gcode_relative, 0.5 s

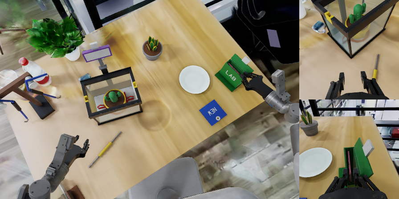R 504 -409 123, 87 43 -26, 44 -90 1, 12. L 341 326 151, 67 -36 -64, -51 -86 -4, 36. Camera 177 83 1025, 31 -6 -95, -18 -98 0

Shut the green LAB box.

T1 G91 G1 X-0.6 Y-18.9 Z56.0 A-1.7 B2.0 C0.6 S12.0
T2 G91 G1 X34.1 Y25.5 Z3.8 A-3.8 B-8.3 C12.4 S36.0
